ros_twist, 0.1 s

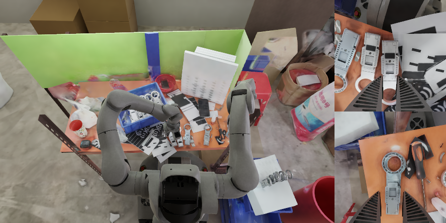R 519 -393 48, 0 0 -100, 8 100 0, 51. L 436 34 26, 13 6 -99, -38 93 0, 31. Camera -171 36 1246, 54 2 -84, 3 -100 0

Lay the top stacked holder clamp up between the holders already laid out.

right_twist: {linear: {x: 0.007, y: 0.002, z: 0.013}, angular: {x: 0.00, y: 0.00, z: 0.00}}
right_gripper: {position: 0.054}
left_twist: {linear: {x: -0.005, y: 0.004, z: 0.040}, angular: {x: 0.00, y: 0.00, z: 0.00}}
left_gripper: {position: 0.000}
